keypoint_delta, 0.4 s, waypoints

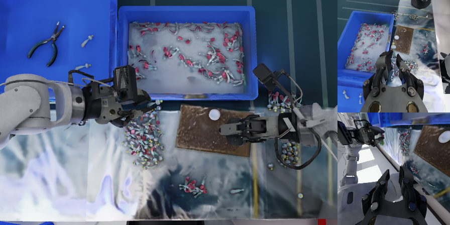R 120 717 75, -87 49 0, 49 87 -1, 25. L -51 748 134, 85 53 9, 13 -4 -99, 8. Camera 898, 0 99 16, 100 0 0

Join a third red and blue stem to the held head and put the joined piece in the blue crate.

R518491500498498502503505502 L459475535481524523479523506
